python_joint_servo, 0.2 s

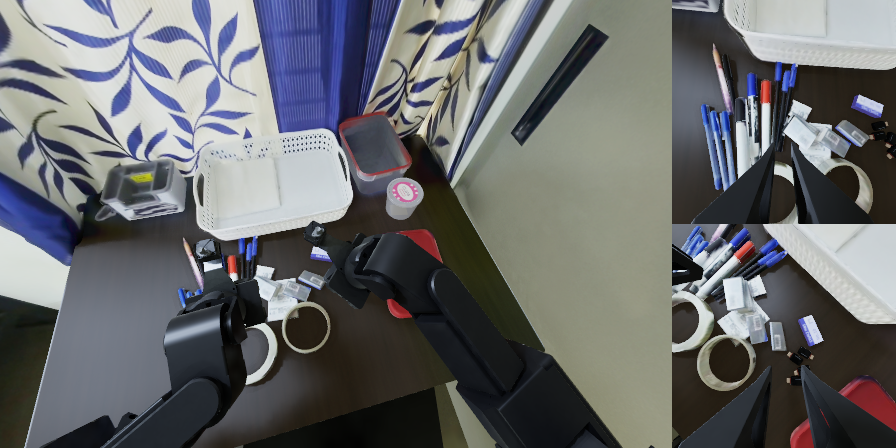R joints -4 8 36 -112 -16 19 82, 392 24 79, 24 42 -87, 87 -50 0, 32. L joints -11 -26 -44 126 -6 65 -77, 355 193 75, 52 11 -85, 27 -96 4, 18. Torso joints 63. Base. Camera 220 24 553, 50 0 -86, 0 -100 0
right.servo_j([-0.062, 0.133, 0.633, -1.956, -0.284, 0.340, 1.439])
right.gripper.move(0.032)
left.servo_j([-0.186, -0.450, -0.765, 2.201, -0.099, 1.135, -1.341])
left.gripper.move(0.018)
torso.move(0.063)
base.move(0.000, 0.000, 0.000)

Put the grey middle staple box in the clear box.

right.servo_j([-0.107, 0.088, 0.689, -1.917, -0.284, 0.346, 1.473])
right.gripper.move(0.034)
left.servo_j([-0.198, -0.516, -0.723, 2.220, -0.047, 1.150, -1.337])
left.gripper.move(0.019)
base.move(0.000, 0.000, 0.001)
